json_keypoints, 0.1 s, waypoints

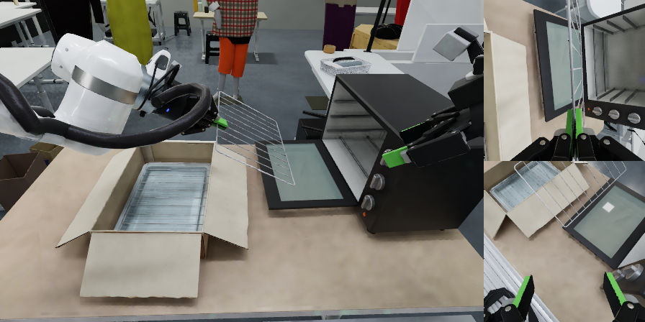R 282 -251 324, 46 48 -74, 72 -69 0, 87. L 510 42 241, 28 -79 -55, 1 -57 82, 4. Camera -67 24 568, 79 -5 -61, -4 -100 3
{"right": {"points": [226.7, -309.0, 413.1, 243.8, -213.7, 324.3, 321.0, -288.2, 324.0]}, "left": {"points": [477.2, 136.9, 307.0, 510.3, 35.3, 251.2, 510.2, 49.1, 231.2]}}

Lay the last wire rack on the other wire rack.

{"right": {"points": [227.1, -309.3, 413.3, 244.4, -214.2, 324.2, 321.5, -288.7, 324.1]}, "left": {"points": [443.1, 248.7, 317.3, 475.0, 148.0, 259.5, 474.9, 159.5, 243.0]}}
